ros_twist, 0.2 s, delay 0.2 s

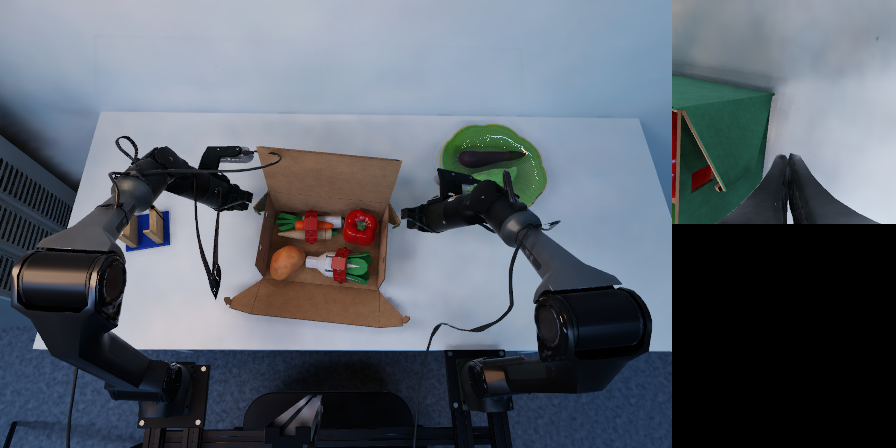R 307 -183 80, 19 41 -89, 4 -91 -41, 0. L 349 177 84, 11 -44 -89, 25 88 -40, 0. Camera -2 -2 863, 36 -2 -93, -1 -100 2

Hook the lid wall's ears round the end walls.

right_twist: {linear: {x: -0.001, y: 0.065, z: -0.002}, angular: {x: 0.00, y: 0.00, z: 0.00}}
right_gripper: {position: 0.000}
left_twist: {linear: {x: -0.019, y: -0.058, z: -0.002}, angular: {x: -0.04, y: 0.03, z: 0.01}}
left_gripper: {position: 0.000}
